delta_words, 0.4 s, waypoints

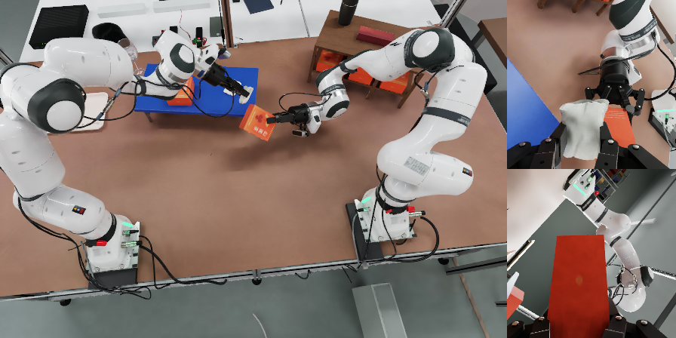R 30 948 670, -91 -24 -34, 40 -69 -60, 50. L -57 883 748, 74 67 -9, 48 -62 -62, 37. Camera 1136, -2 90 43, 100 2 0

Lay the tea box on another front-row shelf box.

R right 98 down 10 away 36 tipnear 3 cw 12 tipright 5 close 39 L left 96 down 5 away 42 tipaway 1 ccw 7 tipleft 32 close 37
